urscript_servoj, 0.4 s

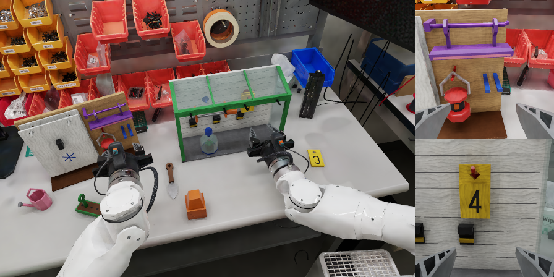R joints -11 -32 -21 -101 78 -27 -37, 645 -192 100, 99 17 -4, 17 -99 0, 52. L joints 67 -54 -65 -133 -75 41 80, 538 225 179, 93 21 -31, 22 -98 0, 57. Camera -8 10 774, 69 -3 -73, -8 -100 -3
servoj([-0.1857, -0.5581, -0.3585, -1.7616, 1.3542, -0.4625, -0.6483]) # right
rq_move(95) # right
servoj([1.1769, -0.9422, -1.1284, -2.3144, -1.3166, 0.7104, 1.4008]) # left
rq_move(81) # left

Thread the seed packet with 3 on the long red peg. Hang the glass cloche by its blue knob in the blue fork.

servoj([-0.0824, -0.4194, -0.3402, -1.8784, 1.4967, -0.2454, -0.5684]) # right
servoj([1.0842, -1.0927, -0.9625, -2.2098, -1.2202, 0.6927, 1.4708]) # left
rq_move(82) # left
